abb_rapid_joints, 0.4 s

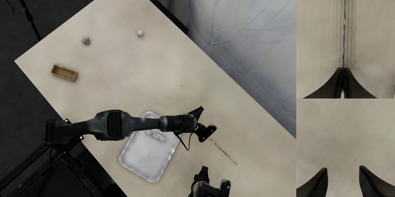R joints 21 97 -53 -7 52 84, 269 -228 96, 6 -9 -99, -86 -51 0, 39. L joints -41 144 -122 11 55 46, 450 -29 29, 34 -9 -94, -94 -2 -34, 1. Camera 221 10 1023, 15 17 -97, 73 -68 0
T_ROB_R: MoveAbsJ [21.1,97.0,-53.3,-6.7,51.7,83.8], vmax, fine, tool0;
T_ROB_R: g_MoveTo 38.7;
T_ROB_L: MoveAbsJ [-40.8,143.6,-122.3,11.0,55.1,45.6], vmax, fine, tool0;
T_ROB_L: g_MoveTo 1.5;

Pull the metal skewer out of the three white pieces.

T_ROB_R: g_MoveTo 39.2;
T_ROB_L: MoveAbsJ [-41.1,143.9,-121.0,11.2,52.9,44.4], vmax, fine, tool0;
T_ROB_L: g_MoveTo 0.0;
